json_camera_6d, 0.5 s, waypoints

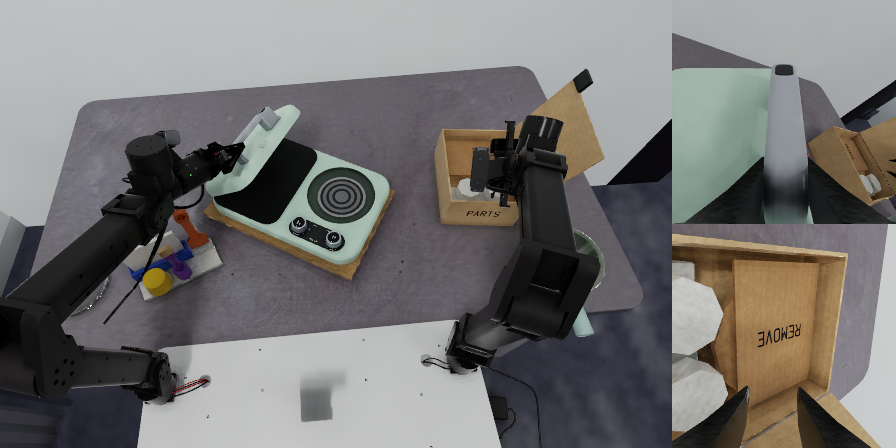R 348 -135 877, 3 -21 98, 1 -98 -21, 29. L -197 -149 793, 62 -52 59, 67 -5 -74, 24. Camera 865, -1 -50 -87
{"right": {"position": [0.348, -0.135, 0.877], "rotation": [-1.000, -0.018, 0.023, 0.013, -0.978, -0.206], "gripper": 0.029}, "left": {"position": [-0.197, -0.149, 0.793], "rotation": [-0.417, -0.851, -0.320, 0.667, -0.048, -0.743], "gripper": 0.024}}

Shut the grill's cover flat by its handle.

{"right": {"position": [0.348, -0.135, 0.877], "rotation": [-1.000, -0.018, 0.023, 0.013, -0.978, -0.207], "gripper": 0.030}, "left": {"position": [-0.153, -0.106, 0.825], "rotation": [-0.125, -0.823, -0.555, 0.853, 0.196, -0.483], "gripper": 0.012}}
